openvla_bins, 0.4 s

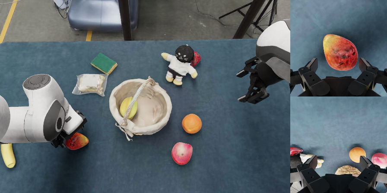R 320 -31 725, -33 35 88, -13 91 -40, 85. L -280 154 834, 1 59 81, -59 66 -47, 85. Camera 857, -1 -41 -91

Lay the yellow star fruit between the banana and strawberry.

128 128 128 128 128 128 255 128 128 128 128 128 128 255
